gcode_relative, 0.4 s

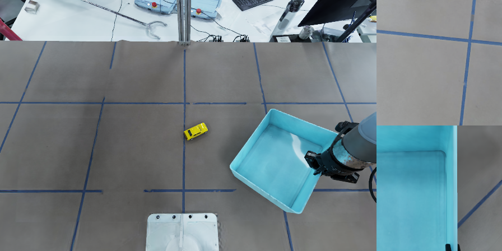R 262 -453 150, -18 -24 -95, -62 -73 30, 5. L 465 867 240, -1 4 -100, 7 -100 -4, 88. Camera 228 -18 691, 35 -1 -94, -1 -100 1

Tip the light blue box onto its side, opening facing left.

T1 G91 G1 X29.8 Y-5.4 Z40.1 A-12.8 B8.5 C11.3 S0.1
